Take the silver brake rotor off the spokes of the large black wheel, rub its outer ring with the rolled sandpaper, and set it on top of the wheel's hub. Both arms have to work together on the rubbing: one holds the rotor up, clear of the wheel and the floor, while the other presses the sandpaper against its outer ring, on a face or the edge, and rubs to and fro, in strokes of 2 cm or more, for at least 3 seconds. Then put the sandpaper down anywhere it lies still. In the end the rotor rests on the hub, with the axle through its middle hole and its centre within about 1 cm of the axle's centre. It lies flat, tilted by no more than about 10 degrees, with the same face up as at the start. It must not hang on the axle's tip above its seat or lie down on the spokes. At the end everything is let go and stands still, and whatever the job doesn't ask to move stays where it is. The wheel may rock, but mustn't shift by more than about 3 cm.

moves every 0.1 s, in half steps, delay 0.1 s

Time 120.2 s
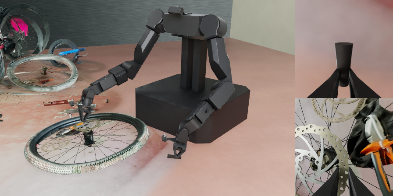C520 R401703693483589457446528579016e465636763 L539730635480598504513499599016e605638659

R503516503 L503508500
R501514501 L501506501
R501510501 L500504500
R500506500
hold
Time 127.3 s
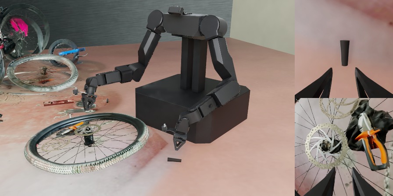C520 R406687702483589457446527579029e474643774 L539715635480598503513500599040e613637660

hold
hold
hold
hold
hold
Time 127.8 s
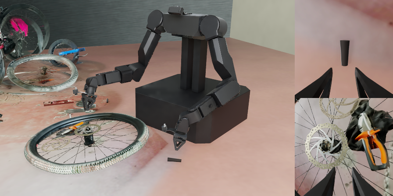C520 R406687702483589457446527579029e474643774 L539715635480598503513500599040e613637660

done
